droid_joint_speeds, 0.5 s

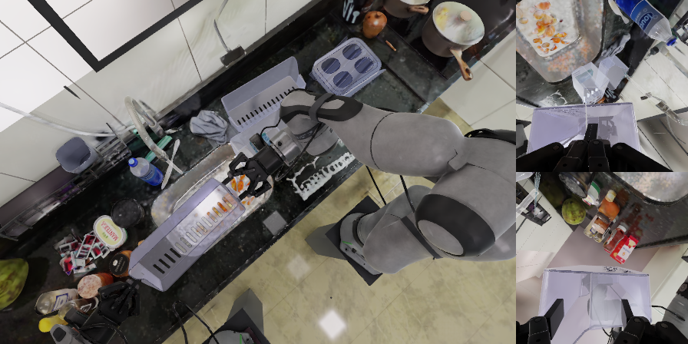R joints 8 -6 -6 -154 87 100 -5, 372 -39 278, 1 99 -16, -81 -9 -58, 66. L joints 17 -19 24 -158 -58 98 -1, 351 305 282, 33 -88 -33, 79 7 60, 0. Camera 213 -3 1122, 18 -15 -97, -64 -77 0

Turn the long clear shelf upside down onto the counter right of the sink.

[-0.35, 0.36, -0.33, 0.33, -0.55, -0.70, -0.76, 0.25, -0.44, 0.29, -0.21, 0.05, -0.52, -0.16, 0.81, 1.00]
